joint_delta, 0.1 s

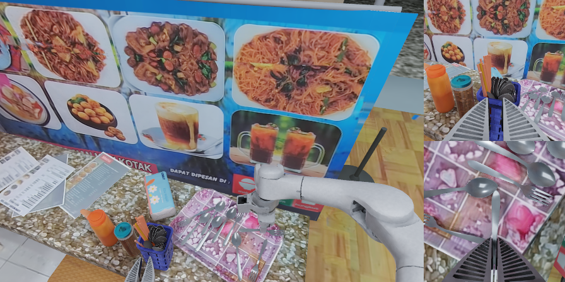R joints 37 -30 -104 -93 26 -67 57, 504 -127 55, -2 -5 -100, 99 -11 -1, 6. L joints 139 48 -16 -157 -34 -5 40, 336 271 199, 93 3 -37, 4 -100 1, 21. Camera 20 46 1029, 71 1 -70, -1 -100 -3

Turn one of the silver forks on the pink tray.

R513484496494508516497494 L500500500500500500500501
